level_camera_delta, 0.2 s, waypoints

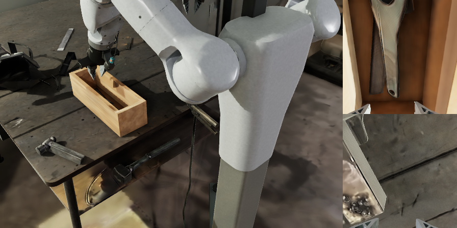R 72 519 1264, -5 98 17, -96 -1 -27, 23. L -256 652 1044, -22 94 26, -76 0 -65, 28. Camera 1107, 0 62 79, 100 0 0

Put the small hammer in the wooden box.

R500500500500500500499 L500486501501500500499
